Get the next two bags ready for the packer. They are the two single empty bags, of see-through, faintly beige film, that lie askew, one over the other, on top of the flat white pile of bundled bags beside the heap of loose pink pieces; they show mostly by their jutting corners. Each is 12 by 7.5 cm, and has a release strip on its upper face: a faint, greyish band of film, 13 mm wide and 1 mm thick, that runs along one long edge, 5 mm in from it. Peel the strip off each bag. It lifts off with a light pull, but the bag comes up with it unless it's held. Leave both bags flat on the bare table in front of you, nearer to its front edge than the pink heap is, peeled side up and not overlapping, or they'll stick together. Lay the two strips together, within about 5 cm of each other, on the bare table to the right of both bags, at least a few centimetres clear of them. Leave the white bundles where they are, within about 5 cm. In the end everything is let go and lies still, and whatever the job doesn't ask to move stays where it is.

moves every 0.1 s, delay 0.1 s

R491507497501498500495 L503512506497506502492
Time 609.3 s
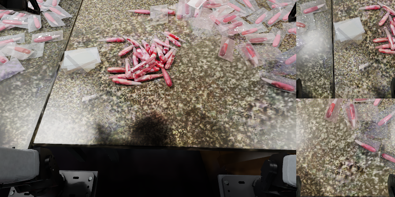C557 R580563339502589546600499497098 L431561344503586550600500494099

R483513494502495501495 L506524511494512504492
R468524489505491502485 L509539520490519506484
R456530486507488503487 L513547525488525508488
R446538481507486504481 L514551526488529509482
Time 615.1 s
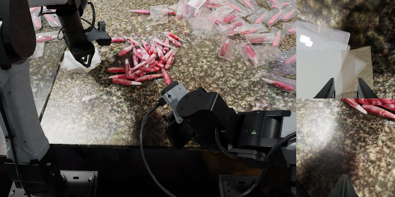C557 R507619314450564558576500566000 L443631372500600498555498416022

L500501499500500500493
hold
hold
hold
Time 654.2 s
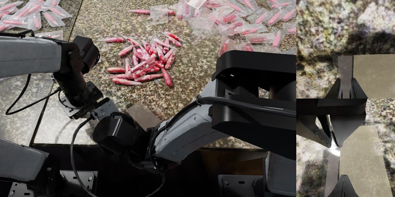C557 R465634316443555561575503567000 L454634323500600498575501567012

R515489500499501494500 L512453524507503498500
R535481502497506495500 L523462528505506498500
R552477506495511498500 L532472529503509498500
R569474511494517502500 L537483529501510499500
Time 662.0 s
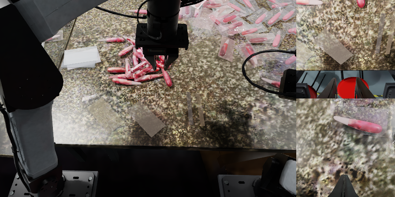C557 R591615332512587548597500476000 L505591331499600499600501497022

hold
hold
hold
hold
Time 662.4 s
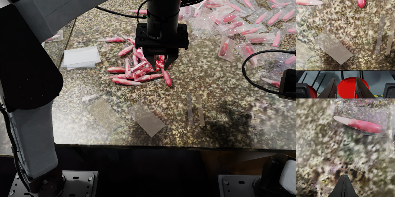C557 R591615332512587548597500476000 L505591332499600499600501497022

done
